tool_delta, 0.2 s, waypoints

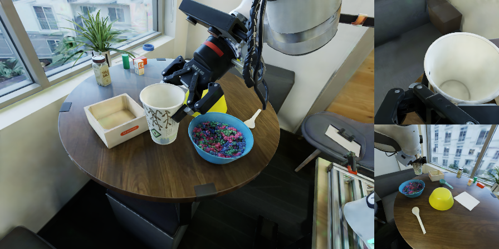R -25 226 299, -66 62 -42, -54 0 84, 81. Camera 396, 6 67 74, 100 -10 0

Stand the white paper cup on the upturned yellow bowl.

R484517458505500496499
